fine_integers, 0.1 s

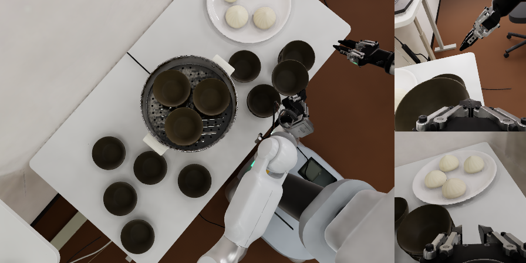R 377 -424 148, 80 6 -60, -9 -97 -22, 27. L 363 -213 189, 11 -79 -60, -98 3 -22, 3. Camera 482 159 1201, 4 -5 -100, -73 -68 0
37686,-42366,14759,-26668,2738,-13188,2732,36274,-21256,18865,15995,-18398,10239,301

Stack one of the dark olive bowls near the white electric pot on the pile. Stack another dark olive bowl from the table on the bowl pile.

37610,-42466,14693,-26691,2748,-13182,2830,36505,-22055,18962,15936,-18444,10200,0
